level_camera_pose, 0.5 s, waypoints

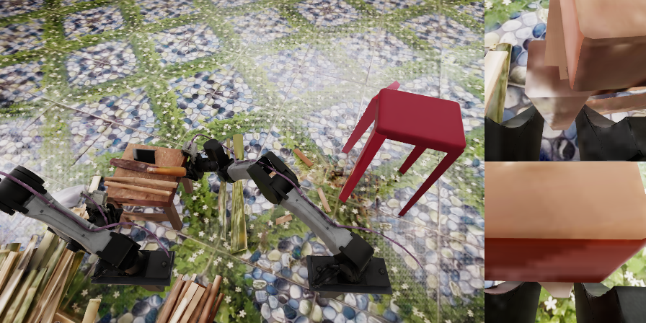R -250 930 599, -95 29 13, 16 6 99, 30. L -481 922 431, 17 38 91, 98 0 -18, 30. Camera 1093, -1 82 57, 100 1 0
R438733400405529513516506599030 L380730358517538591598500482030

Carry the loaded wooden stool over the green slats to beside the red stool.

R436718397404524516517502599000 L384717361526523594596500473000
